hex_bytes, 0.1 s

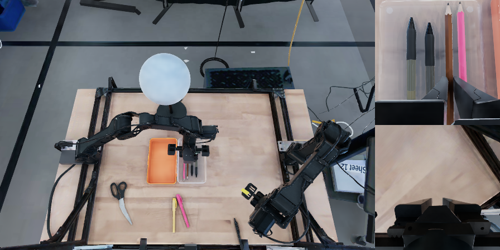R 275 926 80, 3 100 3, 75 0 -66, 19. L -6 1012 284, -5 91 -40, -100 -5 2, 7. Camera 1033, -1 91 41, 100 1 0

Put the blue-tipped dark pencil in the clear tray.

800800800800800800BFD7FC81280580A8207FCFFF
